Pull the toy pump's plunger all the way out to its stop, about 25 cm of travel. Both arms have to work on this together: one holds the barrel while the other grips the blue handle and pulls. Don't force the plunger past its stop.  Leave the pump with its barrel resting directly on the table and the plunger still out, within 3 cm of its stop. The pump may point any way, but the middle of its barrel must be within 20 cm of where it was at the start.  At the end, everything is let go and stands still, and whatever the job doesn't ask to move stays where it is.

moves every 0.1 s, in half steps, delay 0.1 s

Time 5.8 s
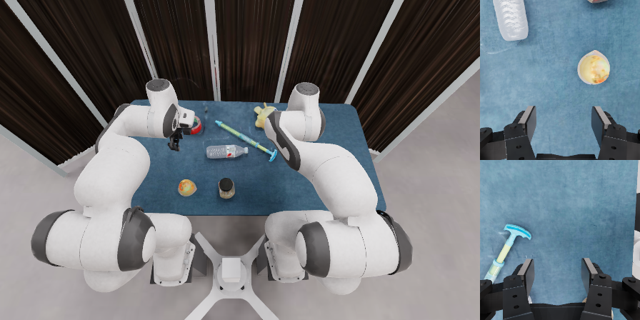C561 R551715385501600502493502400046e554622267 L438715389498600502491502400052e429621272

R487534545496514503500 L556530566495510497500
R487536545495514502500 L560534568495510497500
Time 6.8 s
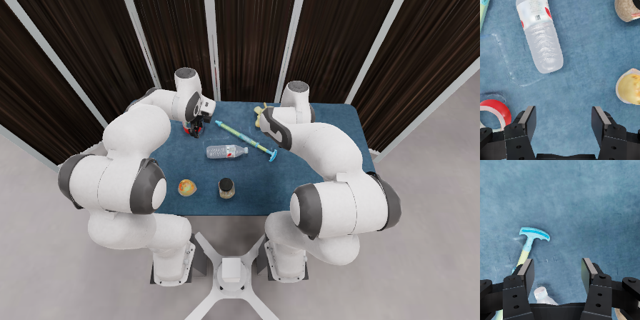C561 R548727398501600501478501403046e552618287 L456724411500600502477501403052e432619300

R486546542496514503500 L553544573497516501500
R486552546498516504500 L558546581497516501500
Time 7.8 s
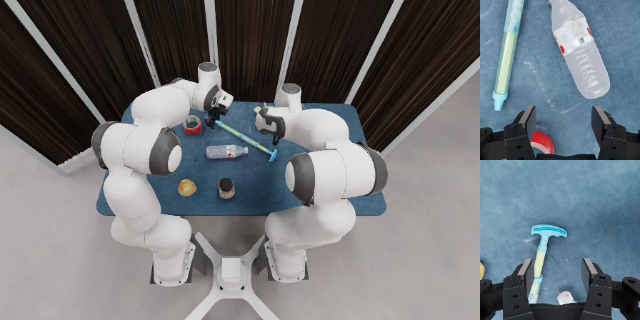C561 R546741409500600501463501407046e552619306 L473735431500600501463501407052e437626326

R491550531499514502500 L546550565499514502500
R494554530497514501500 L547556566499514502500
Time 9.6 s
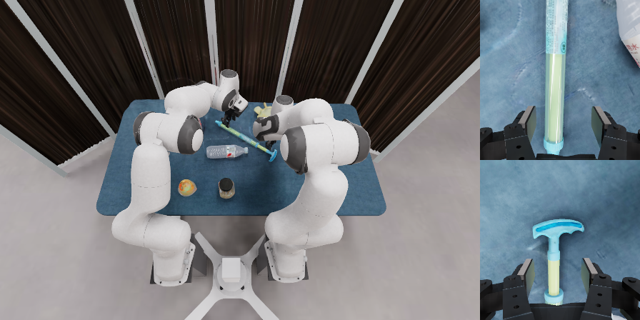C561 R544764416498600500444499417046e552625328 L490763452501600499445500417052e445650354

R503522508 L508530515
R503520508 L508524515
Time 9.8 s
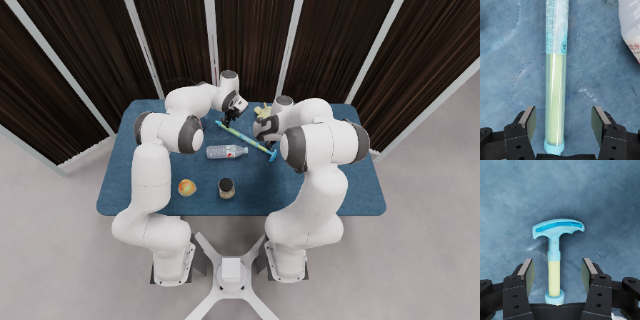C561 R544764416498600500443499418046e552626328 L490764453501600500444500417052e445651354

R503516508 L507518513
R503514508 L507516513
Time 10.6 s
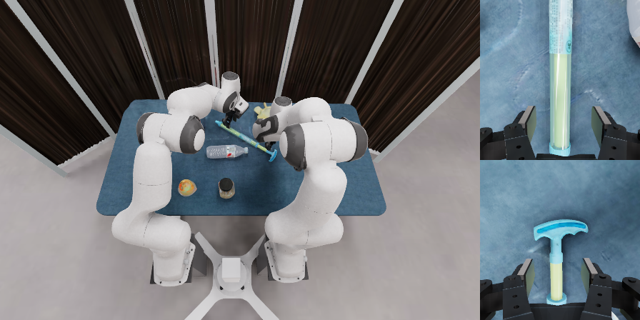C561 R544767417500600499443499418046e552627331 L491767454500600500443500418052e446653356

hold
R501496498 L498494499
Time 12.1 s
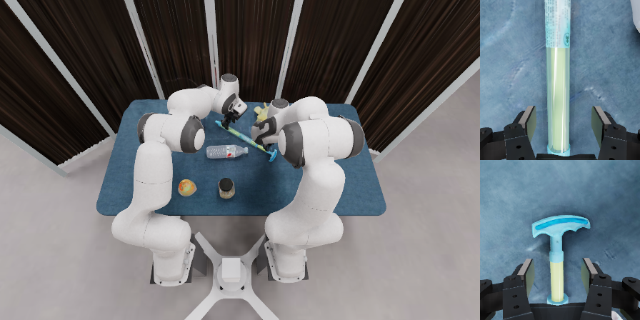C561 R542772418500600500442501419046e551629335 L489773455499600499442499418052e445656358

R500570504 L498562513
R499560506 L499554515
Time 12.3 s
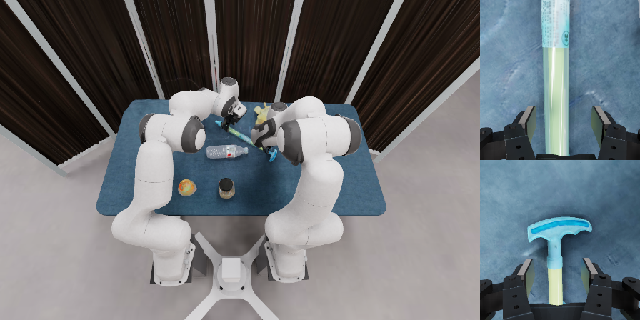C561 R542777417500600500442500419046e551631338 L489778454500600499442499419052e446658359

R498546508 L498540517
R499536511 L497530519
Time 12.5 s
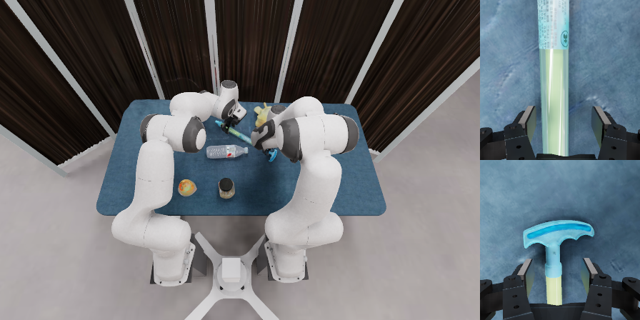C561 R542780417500600500442500419046e551633340 L489781454500600499442499419052e446659360

R499526511 L497522519
R500520509 L497516519
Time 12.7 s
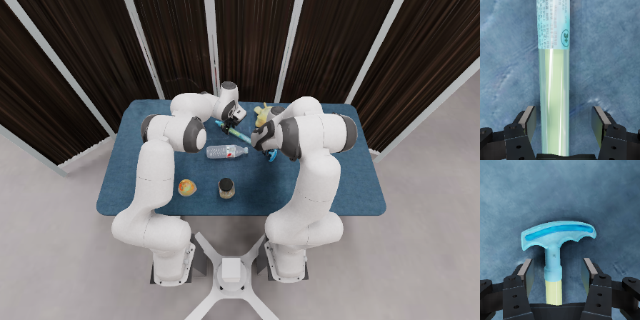C561 R542782417500600500442500419046e551633341 L489782454500600499442499419052e446660361

R498516508500500500492 L498514517502500501493
R498514508500500500492 L498514517502500501493
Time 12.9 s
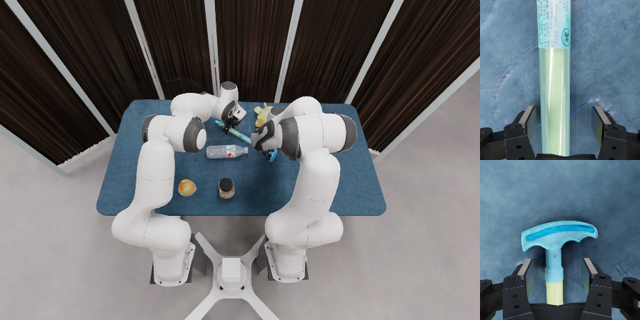C561 R543782418500600500442500419045e551634342 L489782454500600499442499419051e446661361

R499514506500500500489 L499512515502500501491
R499514506 L499512515
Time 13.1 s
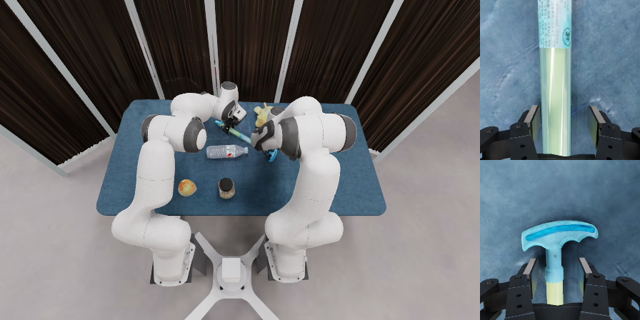C561 R542782418500600500442500419037e551634342 L489782455500600499442499419045e446661361

R499514506500500500492 L497512514502500501493
R500510504 L498512513
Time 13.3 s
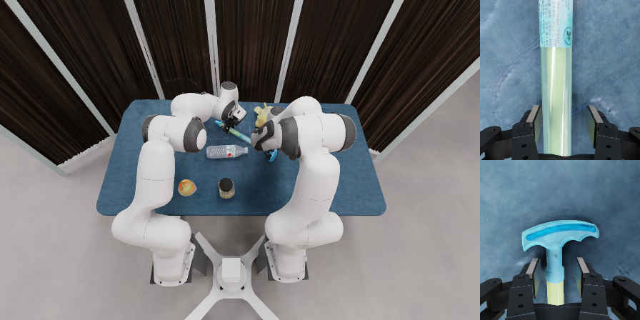C561 R542783418500600500442500419034e551634343 L489783455500600499442499419041e446661361

R498506504499500502492 L500510509502500501493
L502506505
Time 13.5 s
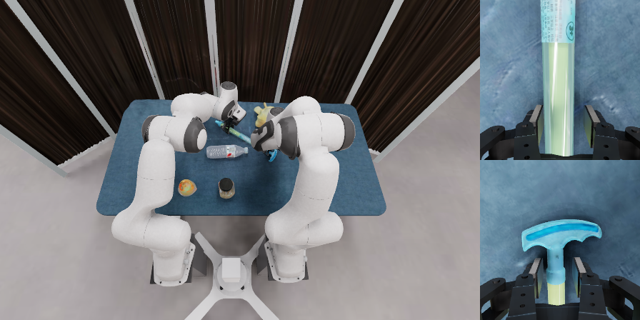C561 R542784418500600500442500419029e551635344 L488784456500600499442499419037e446662362

R500496500500500500492 L504500502502500501494
R501494498 L504496500
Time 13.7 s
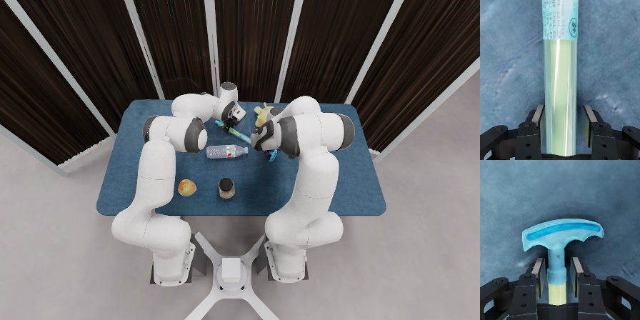C561 R542784419500600500442500419025e551635344 L488784456500600500442500419034e446663362

R499494497500500500490 L501494498500500500491
R500494496500500500494 L498492499500500500494
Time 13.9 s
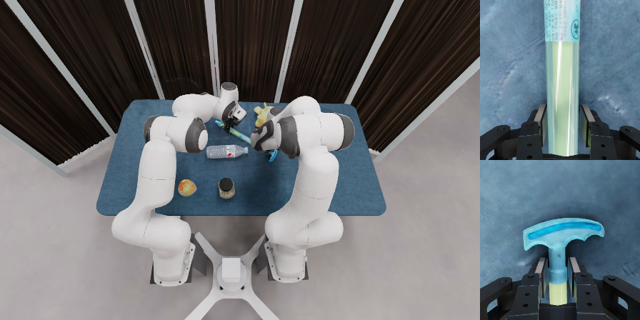C561 R542784419500600500442500419021e551635344 L489784457500600500442500419031e447663362

R500490496500500500479 L496492498500498500470
R500488496500500500482 L496490496500498500473
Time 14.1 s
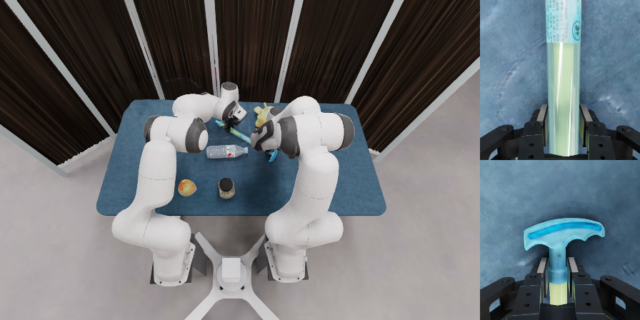C561 R542784419500600500442500419018e551635344 L489784457500600500442500419027e447663362

R500484496500500500482 L496486496500498500473
R500480496500500500482 L496482496500498500473
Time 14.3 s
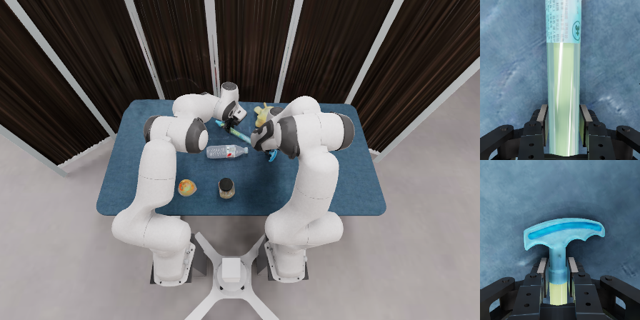C561 R542784419500600500442500419018e551635344 L489784457500600500442500419027e447663362

R504474493 L496476496
R507468490 L496470496
R532464471 L496466494
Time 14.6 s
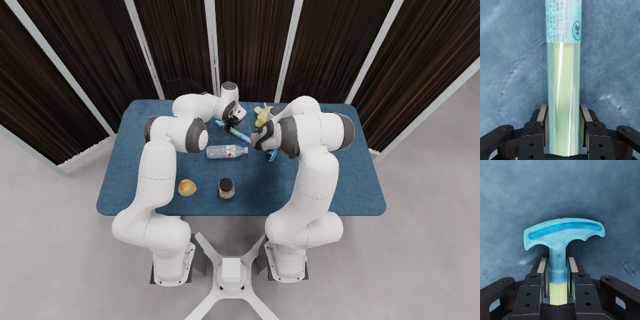C561 R542784419500600501442501419018e551635344 L489783457500600501442500419027e447663362

R555460452 L496464491
R561464445 L495468488
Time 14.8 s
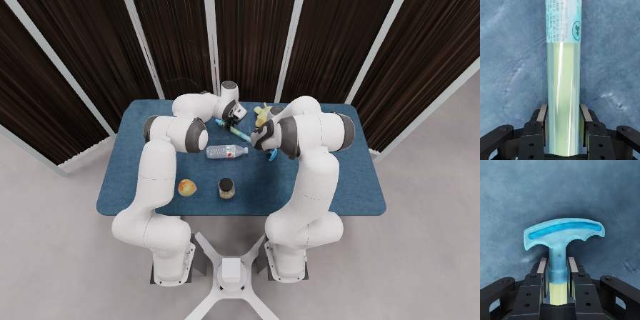C561 R543782419500600501442501419018e551634343 L489782458500600502441501419027e447662362

R578470429 L491476487
R584476421 L490482484
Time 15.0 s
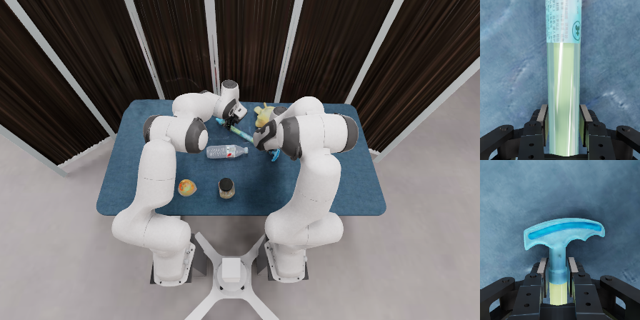C561 R548781417501600501442501419018e553633340 L490780458500600502441502419027e447662361

R589480417 L488484483495498502490
R569484429 L488486483495498502490
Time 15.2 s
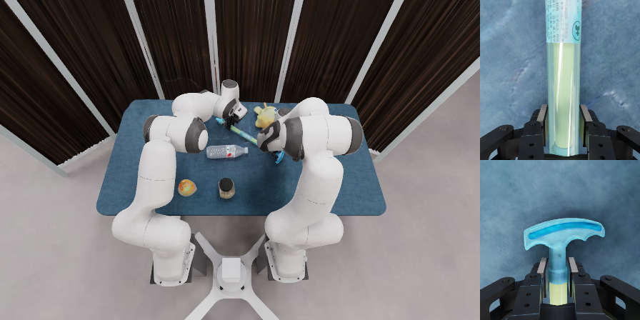C561 R554781413501600500442501419018e555631338 L490780458500600502441502419027e447662361

R569484429 L488486483495498502490
R571484430 L488486483
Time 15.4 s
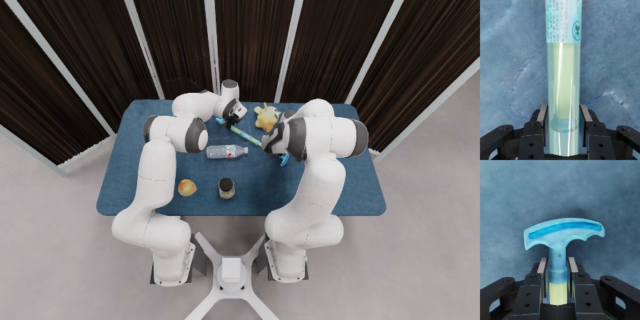C561 R558781410501600499442500419018e556630337 L490780458500600502441502419027e447662361

R578484425 L490486484
R565484437 L491490487
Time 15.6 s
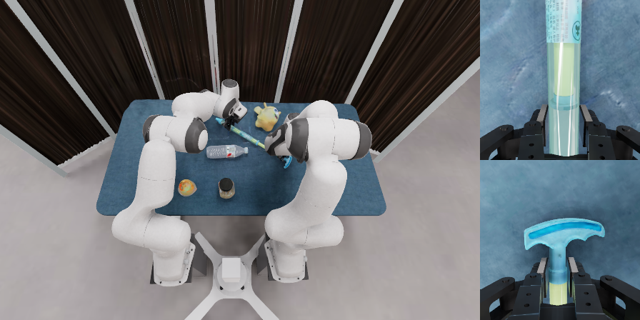C561 R564780405501600499443500418018e558629335 L489779458499600501442500419027e447661361

R567484433 L493494487
R570484432 L494500490
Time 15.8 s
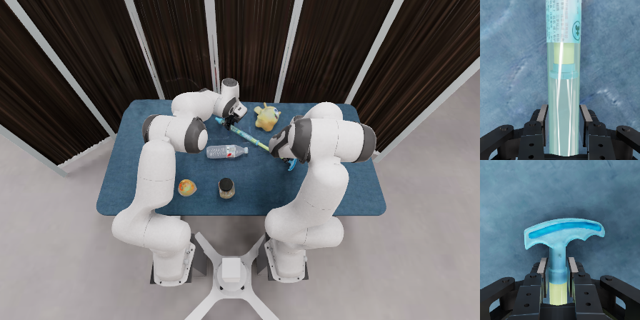C561 R569780402501600499443500418018e559628333 L489778457499600501442500418027e447660360

R577486427 L496504494
R564484438 L499504497
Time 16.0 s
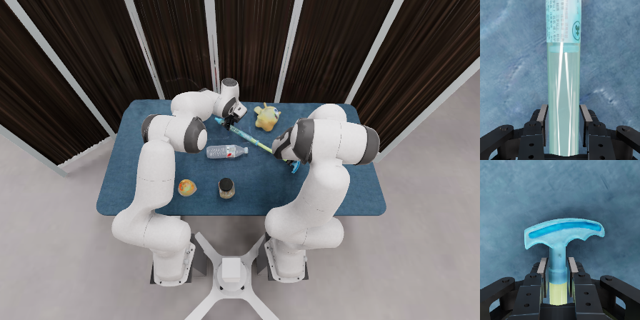C561 R573781398501600498443499418018e561627331 L488778456499600500443499418027e447660360

R566484439503504504490 L503504499
R562482444504504504490 L504502502
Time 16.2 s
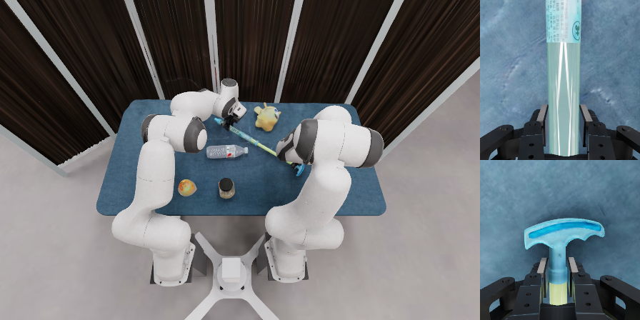C561 R577781395501600498443499418018e562627330 L488778456499600500443499418027e446659360

R558482446505504503490 L504502502
R555482449504504502490 L504502502
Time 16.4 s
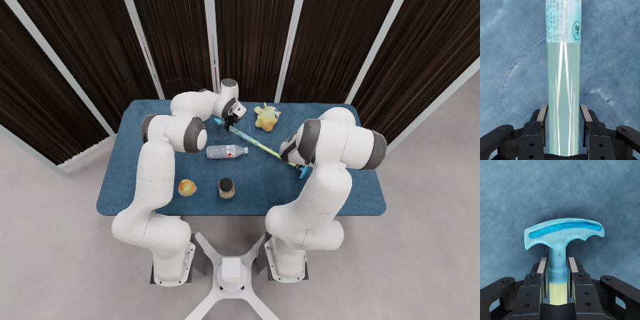C561 R583781391501600498443499418018e563627329 L488778456499600500443499418027e446659360

R546482454504504502490 L504502502
R536482460504504502490 L503502504
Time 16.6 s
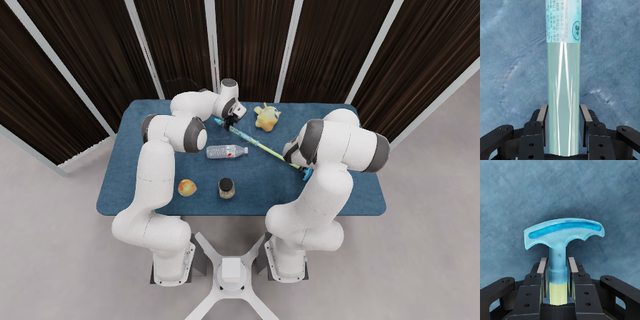C561 R586781389501600498443499418018e564626328 L488778456499600500443499418027e446659360

R529482465504504502490 L503500504
R524482470505504503490 L503500504
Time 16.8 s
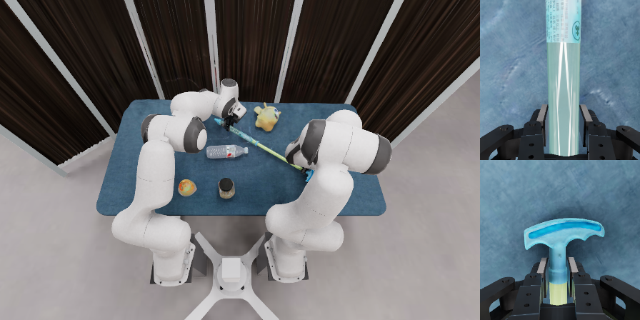C561 R588781387501600498443499418018e565626327 L488778456499600500443499418027e446659360

R521484472505504503490 L503500504
R521484472505504503490 L503500504
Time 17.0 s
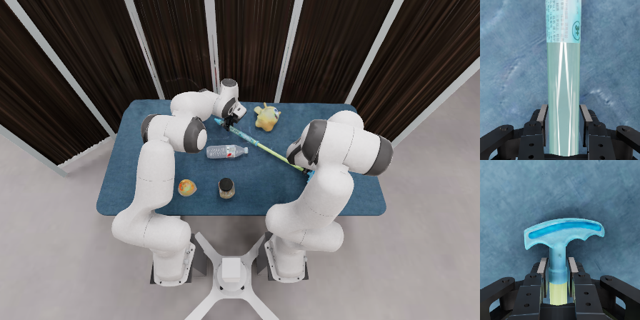C561 R590781386501600498443499418018e565626326 L488778456499600500443499418027e446659360

R521482475 L503502504
R521482475 L503502504
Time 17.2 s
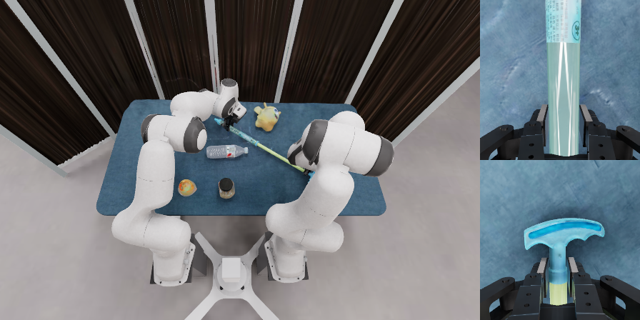C561 R591781385500600498443499418018e566626326 L488778456499600500442499418027e446659360

R515482479 L503502504
R512482481 L503502504
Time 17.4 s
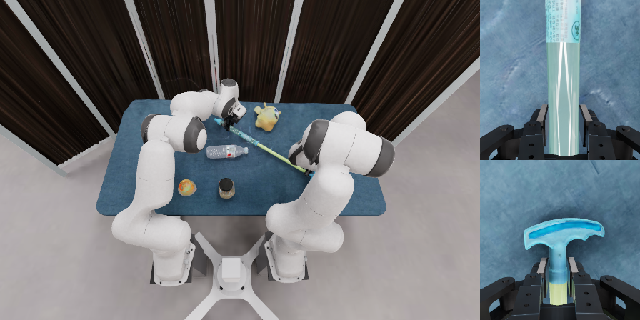C561 R592781384500600498443499418018e566626326 L488778456499600500442499418027e446659360

R506482483 L503502504
R504482487 L501502503
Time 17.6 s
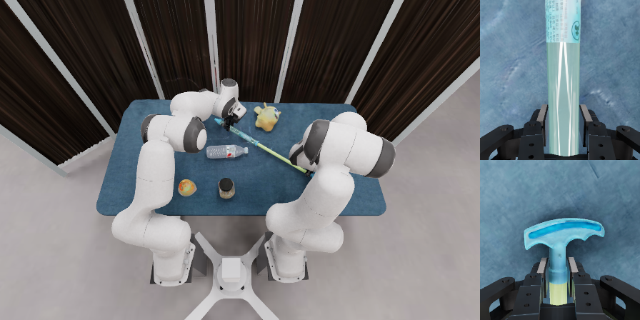C561 R593781384500600498443499418018e566626326 L488778456499600500442499418027e446659360

R504482487
R504482487
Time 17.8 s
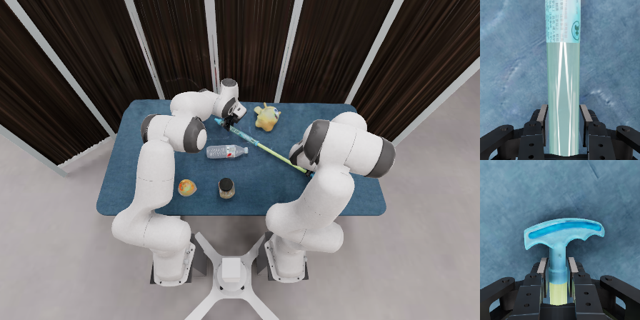C561 R593781384500600498443499418018e566625325 L488778456499600500442499419027e446659360

R504484487
R503486490
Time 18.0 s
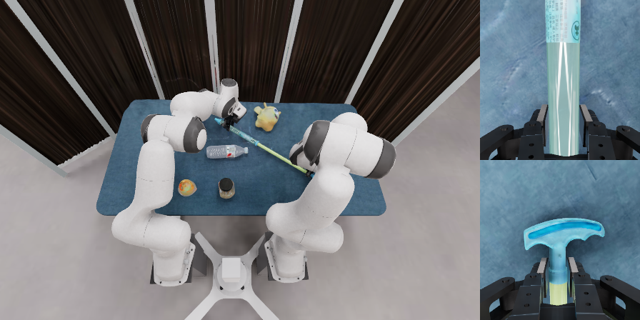C561 R593780383499600499442499419018e566625324 L489778456500600500441500419027e446659360

R500490496
R498496499
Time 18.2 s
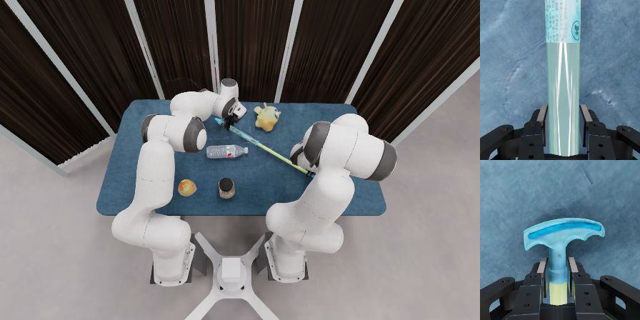C561 R593778382499600500442500419018e565624322 L489778456500600500441500419027e446659360

L497504501
R499504502 L497504501
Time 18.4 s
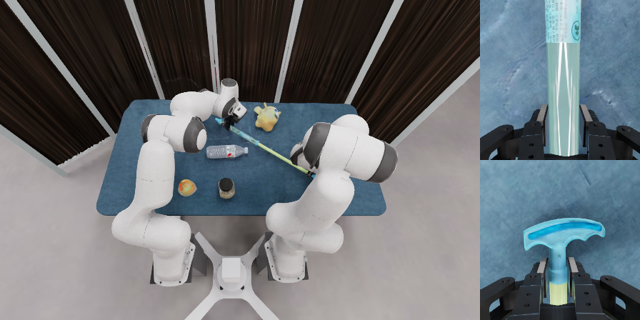C561 R593778382499600500441500419018e565624322 L489778456500600500441500419027e446659360

R499506502 L497504501
R499506502 L497502501
R499506502 L497502501
R499506502
R499506502
R501506503
R500506500
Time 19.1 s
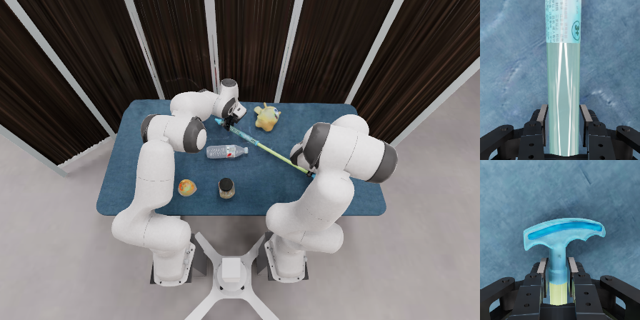C561 R593778382500600501442500419018e565624322 L489779456500600500441500419027e446660360

R500506500
R500506500
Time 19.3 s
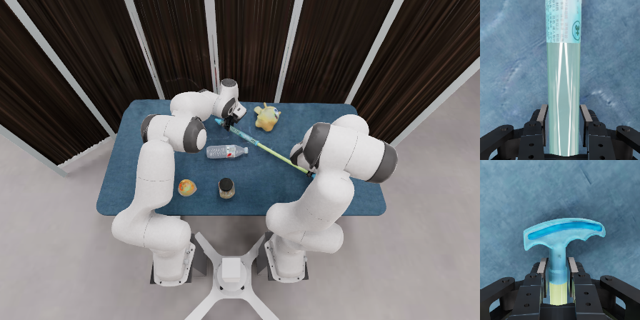C561 R593778382500600501442500419018e565624322 L489779456500600500442500419027e446660360

R500520500 L499512502
R500536500 L499524502
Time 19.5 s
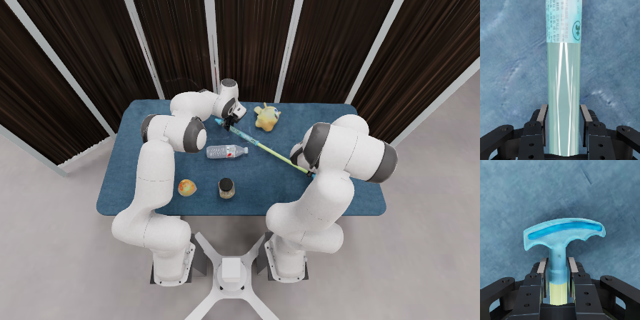C561 R593778382500600501442500419018e565624322 L489779456500600500442500419027e446660360

R500542500 L501530503
R502542501 L501530503
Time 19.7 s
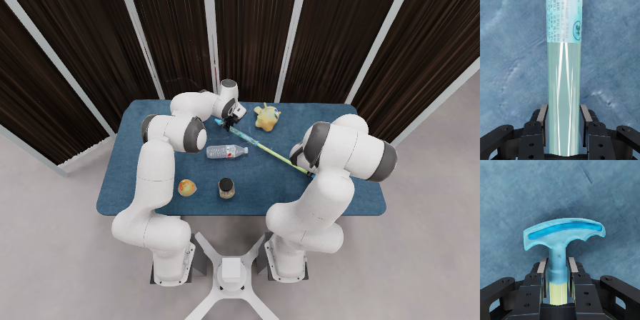C561 R593779382500600501442501419018e566625323 L488780456500600499442499418027e446660361

R504532502 L503522504
R504522504 L504512506
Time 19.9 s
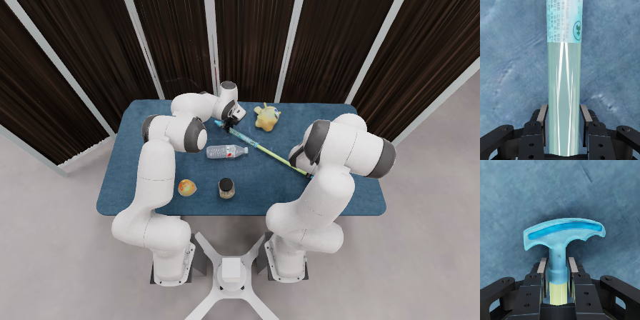C561 R593783381500600501442500419018e567626326 L488783455500600499442499418027e446662361

R505512507 L504502509
R504506509 L504498509
